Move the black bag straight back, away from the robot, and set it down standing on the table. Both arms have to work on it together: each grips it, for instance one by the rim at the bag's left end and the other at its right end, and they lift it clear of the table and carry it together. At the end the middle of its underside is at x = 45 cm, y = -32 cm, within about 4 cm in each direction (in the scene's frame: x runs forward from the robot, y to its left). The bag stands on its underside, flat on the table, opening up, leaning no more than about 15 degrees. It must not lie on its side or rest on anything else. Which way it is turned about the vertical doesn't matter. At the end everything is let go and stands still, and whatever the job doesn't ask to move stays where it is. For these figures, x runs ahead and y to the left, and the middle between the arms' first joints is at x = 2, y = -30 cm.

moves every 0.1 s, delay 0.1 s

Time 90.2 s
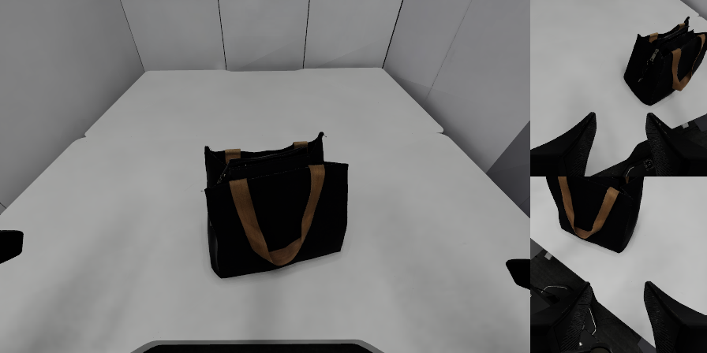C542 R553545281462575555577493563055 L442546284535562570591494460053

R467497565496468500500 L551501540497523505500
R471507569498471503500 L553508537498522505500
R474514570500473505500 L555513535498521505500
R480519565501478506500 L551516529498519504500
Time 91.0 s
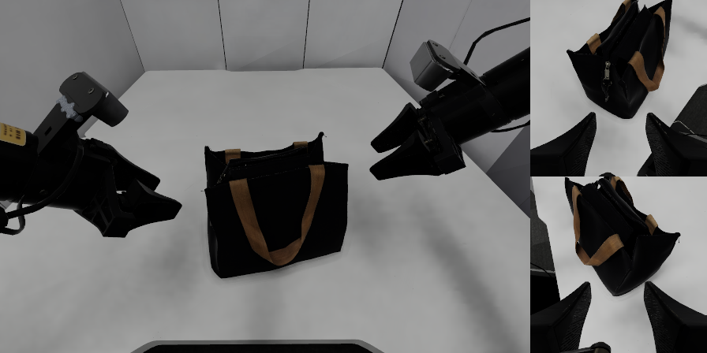C542 R537554319437575520532502595055 L470556303551575543566499425053

R499500509 L509497505
R500498506 L506496504
R501498504 L505496504
R501498504 L505497504
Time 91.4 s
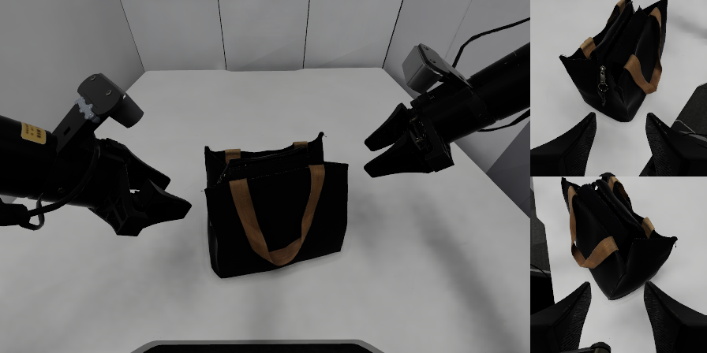C542 R536555321436574519530502595055 L472557303552575542564499423053

R501498504 L504497504
R500498504 L504497504
R500498504 L504497503
R500498504 L504497504
R500498503 L504497504
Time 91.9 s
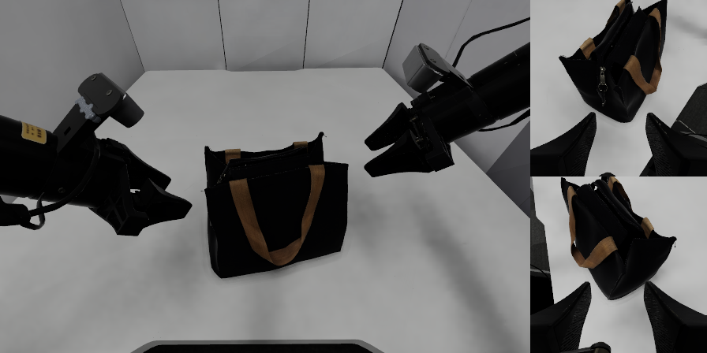C542 R536555321436574519530502595055 L472557303552574542564499423053

R500499503 L504497504
R500499503 L504497504
R500499503 L504497504
R500498503 L503497503
R500498503 L502497502
R501499503 L502498501
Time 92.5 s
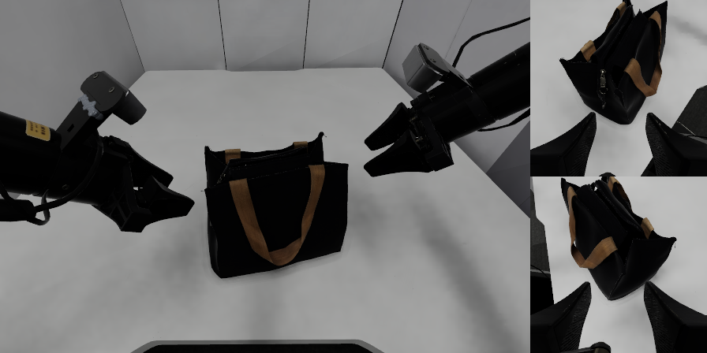C542 R536555322436574519530502595055 L473556304552574542564499423053

R501499503 L501499500
R501499503
R500499502
R500499502
R491508506 L509510506
R484516508 L515518511
R481520509 L518522512
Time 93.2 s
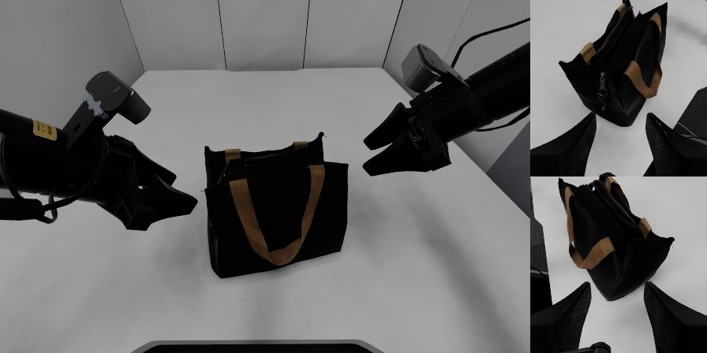C542 R536556323436574520531501595055 L474557305553574543564499423053

R486516505 L512516507
R488514504 L509515505
R489513503 L507515504
R489513502 L507516504
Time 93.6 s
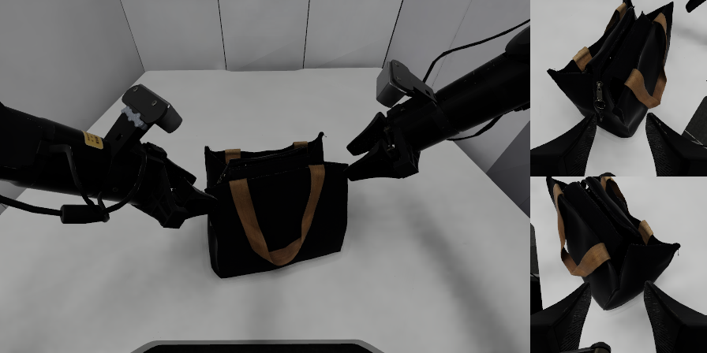C542 R531561325436574521531501595055 L479562309553573543564499423053

R490512502 L506515503
R492511501 L505513502
R493510501 L504512501
R493509501 L504511501
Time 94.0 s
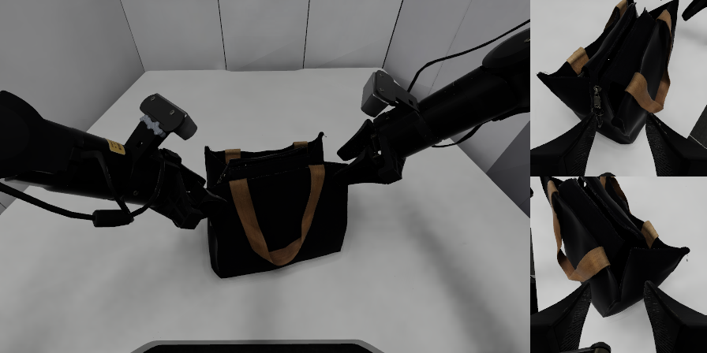C542 R528564326436574521531501595055 L481565311553573543564499423053

R493509500 L503511501
R493508500 L503511500
R495506499 L502508499
R497504499 L500506498
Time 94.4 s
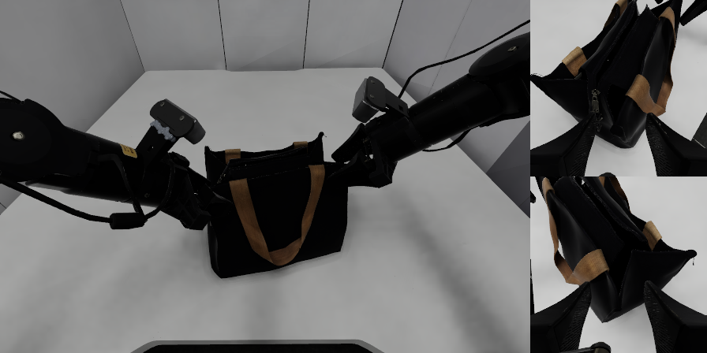C542 R526566327436574521531501595055 L482567312553573543564499423053

R498503499 L499505497
R499503498 L499505497
R499503498 L499505497
R499503498 L499505497
R499503498 L499504497
R499503498 L499504497
R499502499 L499504496
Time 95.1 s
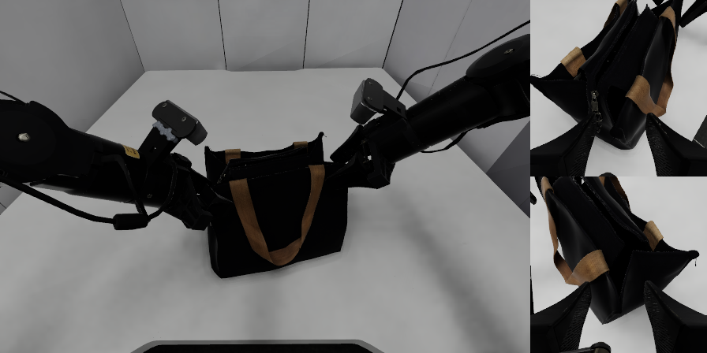C542 R526567327435574520531501595055 L483568313553573543564499423053

L499504497
L499504497
L499504497
L499504497
R500500500500500500460 L499504497499500501460
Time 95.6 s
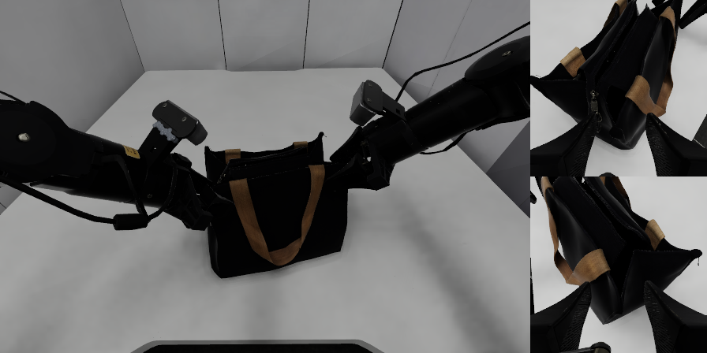C542 R526567326435574520531502595055 L483568313553573543564499423053

R500500500500500500460 L499504497499501501460
R500500500500500500462 L498504497499500501463
R500500500501500500477 L498504497499500501479
R500500500501499499477 L498504497499500501479
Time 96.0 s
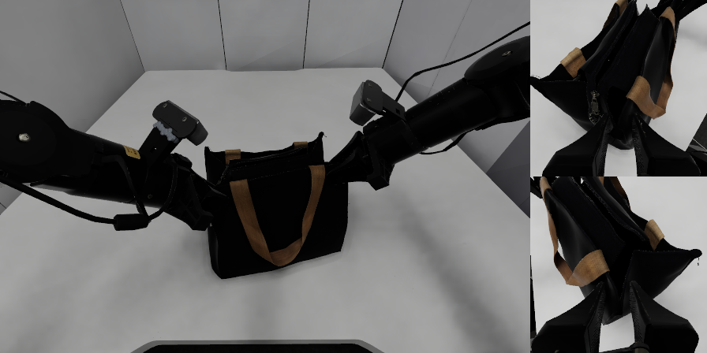C542 R526567326435574520531502595024 L483568312553573543564499423023

R500500500501499499478 L498504497499501501479
L498504497
L498504497
L498504497
L498504497
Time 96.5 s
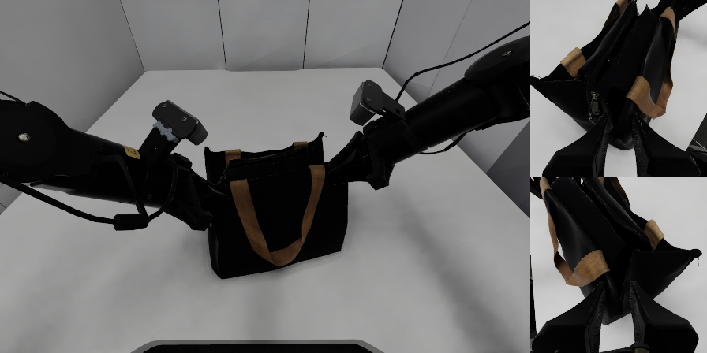C542 R526567326435574520532502595024 L483568312553573543564499423023

L498504497
L498504497
L498504497
L498504497
L498504497
L498504497
L498504498
L498504498
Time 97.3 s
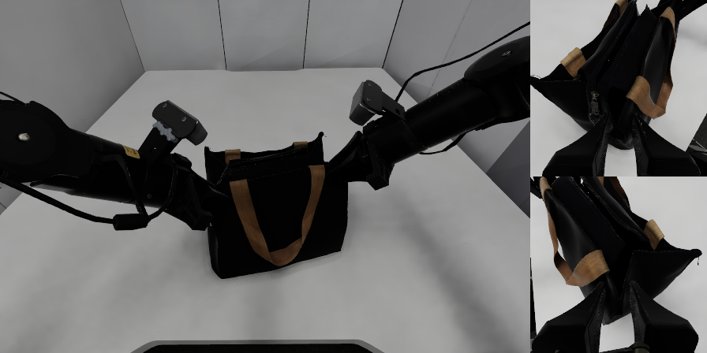C542 R526567326435574520532502595024 L483568312553573543564499423023

L499504497
R500496500 L499499497
R500491500 L499495498
R500480504 L499484502
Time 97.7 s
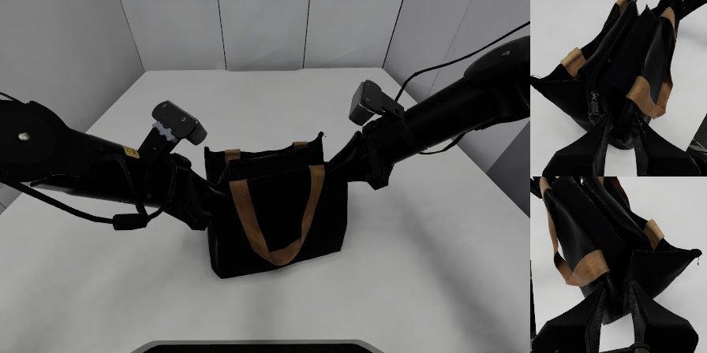C542 R526567327436574520532502595024 L483568312553573543564499423023

R501470509 L500473506
R503466521 L502467520
R505467532 L503467531
R506476540 L505477540
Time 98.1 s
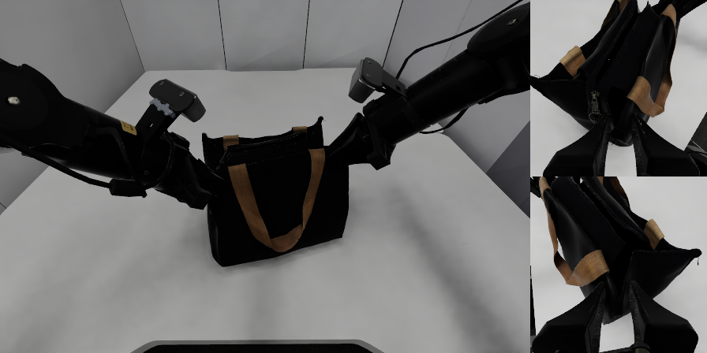C542 R525560331437575521531500595024 L483561317553573543565498424022

R507485544 L506486544
R507492541 L506492541
R506496538 L506495537
R506497527 L505497526
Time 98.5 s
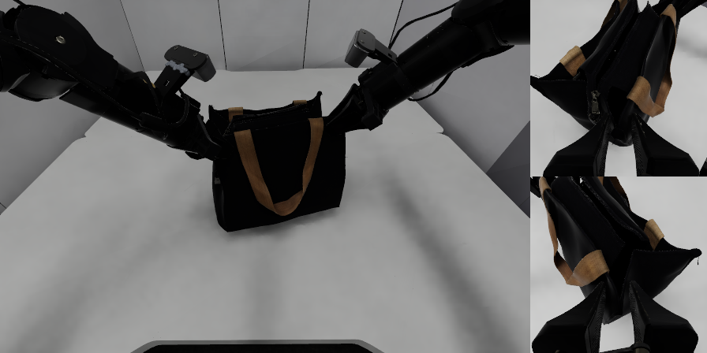C542 R527556346436574521530499595024 L484558331552574543565498424022

R505496518 L504496518
R504495509 L503496508
R504495504 L503495503
R503495501 L503495500
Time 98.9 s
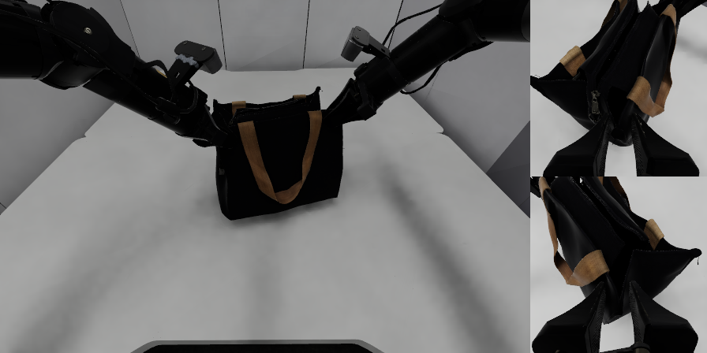C542 R527557352437575520530500595024 L485558337552574543565498424022

R503495500 L502495500
R503495500 L502495499
R503495500 L502495499
R503495500 L502495500
R503495500 L502494500
R502495500 L502495499
R502496500 L502495500
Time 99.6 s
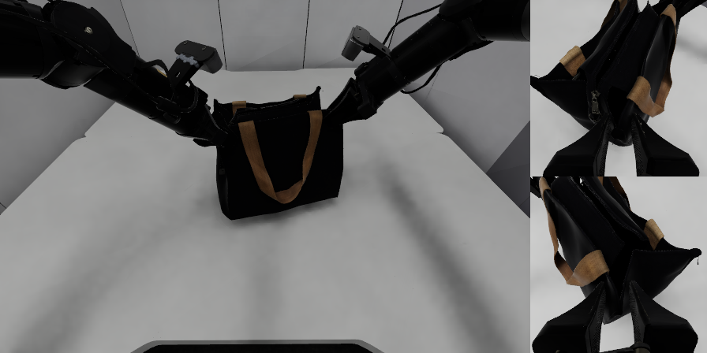C542 R528557352436575520531501595024 L485558338552574542565497424022

R501497500 L502495500
R501497500 L501495500
R501497500 L502496500
R501497500 L501496500
R501497500 L501495500
R501497500 L501496500
R500498500 L501496500
R500498501 L501496500
L501496500
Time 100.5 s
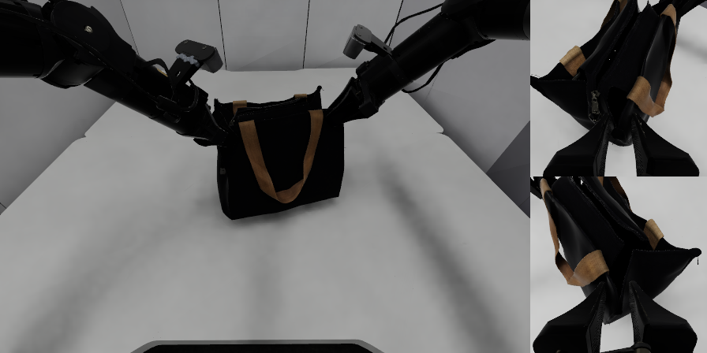C542 R528556352436574520531501595023 L485558338553574542565497424022

L501496500
L501496499
L501497500
L500497500
L500497500
L500497500
L500497500
L500497500
L500497500
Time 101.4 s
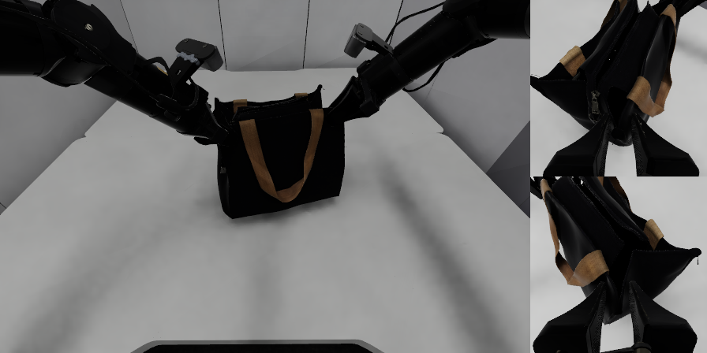C542 R528556352436574520531501595023 L485557338553574542565497424022

L501498500
L501498499
L501498499
hold
L501498499
L501498499
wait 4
R500509500 L501508499
R500517499 L501515499
R500522499 L501521499
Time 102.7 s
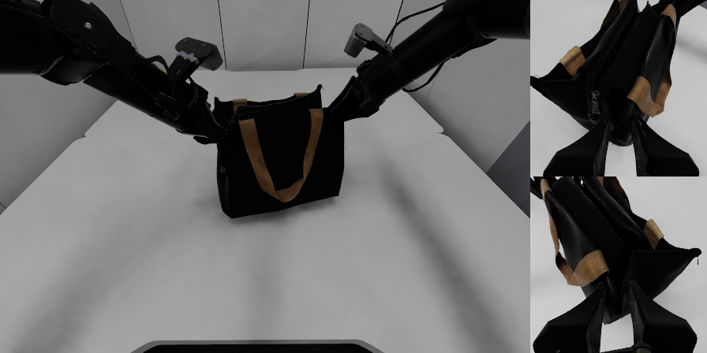C542 R528556352436574520531501595023 L485558338553574542565497424022

R501518499 L501517499
R501516499 L501516499
R500516499 L501516499
R500517499 L500516499
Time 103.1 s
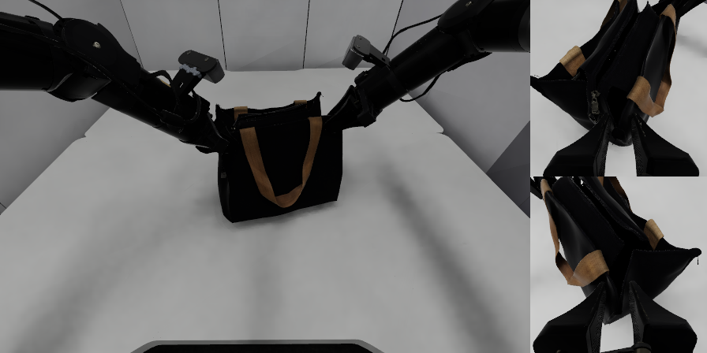C542 R528560352436574521531501595023 L485562338553573543564498423022

R500517499 L500516499
R500517499 L500516498
R500517498 L500515498
R500516498 L500515498
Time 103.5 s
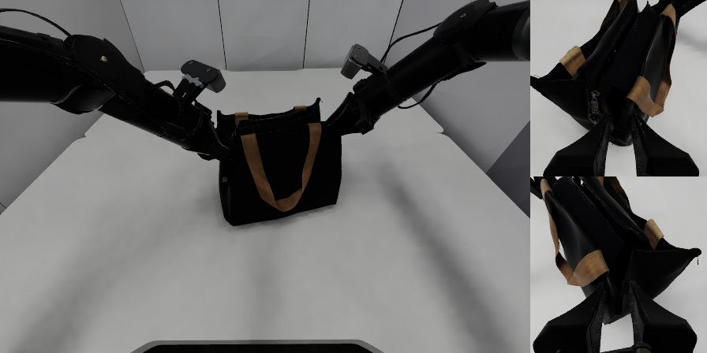C542 R528563352436574521531500595023 L485565338553573543564498423022

R500513498 L500512498
R500510499 L500509498
R500508499 L500507498
R500508498 L500507498
